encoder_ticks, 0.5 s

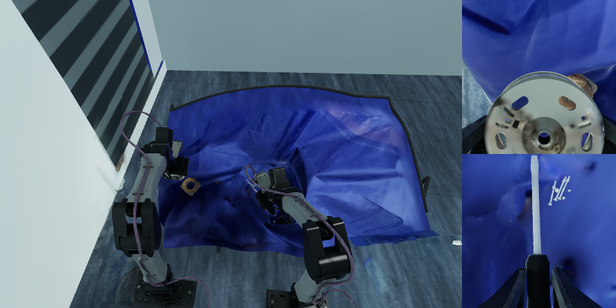R joints 16 100 57 -21 -10 -17, 371 -92 67, 38 29 -88, 58 -81 -2, 20. L joints 6 102 86 -53 2 6, 409 266 162, 35 0 -94, -1 -100 0, 77. Camera -80 13 1011, 57 4 -82, 10 -100 2
2232,3186,2701,1812,1935,1856,20,2114,3212,3025,1439,2074,2117,77

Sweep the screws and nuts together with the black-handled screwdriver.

2245,3162,2692,1799,1954,1880,0,2114,3212,3025,1439,2074,2117,36
